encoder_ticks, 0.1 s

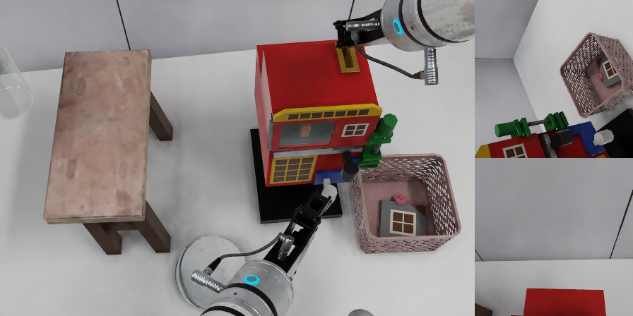R joints 67 94 -104 -87 38 99 55, 497 -103 349, 55 4 -83, 2 -100 -3, 6. L joints -24 -107 148 122 10 -64 41, 326 -28 243, 63 -51 -59, -46 36 -81, 47. Camera 109 81 834, 46 -6 -88, -12 -99 0
2816,3115,867,1054,2483,3171,2672,6,1771,830,3735,3431,2161,1325,2515,47

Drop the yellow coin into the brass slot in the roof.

2861,3128,865,1123,2485,3181,2676,0,1771,830,3735,3431,2161,1325,2515,48
